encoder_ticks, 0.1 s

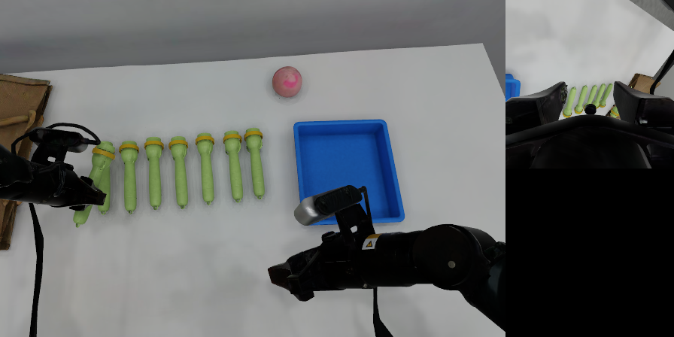R joints 23 88 -50 46 41 -20, 241 -49 209, 13 59 -80, -34 78 52, 59. L joints 3 115 -75 -16 45 35, 408 284 109, 19 -20 -96, 36 92 -13, 22. Camera 166 18 747, 38 -4 -92, -8 -100 0
2310,3052,1481,2571,2518,1819,59,2084,3362,1200,1863,2564,2446,22

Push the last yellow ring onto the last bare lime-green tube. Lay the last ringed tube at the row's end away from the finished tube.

2284,3005,1509,2489,2507,1884,60,2099,3427,1132,1938,2563,2315,0
